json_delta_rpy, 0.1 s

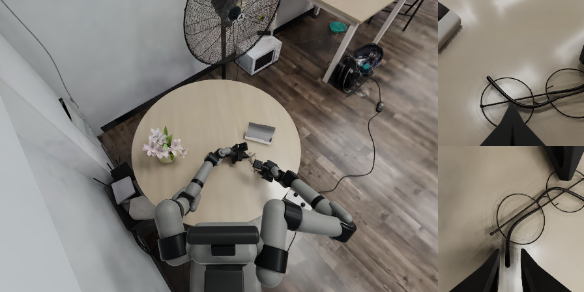R 416 -204 19, 37 45 -81, 91 -36 21, 19. L 506 -140 15, 2 -86 -51, -100 -2 -1, 0. Camera -82 -3 1201, 49 2 -87, 0 -100 -2

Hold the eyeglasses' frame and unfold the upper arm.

{"right": {"position": {"x": -0.3, "y": -0.5, "z": -0.1}, "rotation": {"roll": -0.2, "pitch": 0.0, "yaw": 0.0}, "grip": 0.16}, "left": {"position": {"x": -0.5, "y": 1.1, "z": -1.9}, "rotation": {"roll": 0.5, "pitch": 0.8, "yaw": 0.6}}}
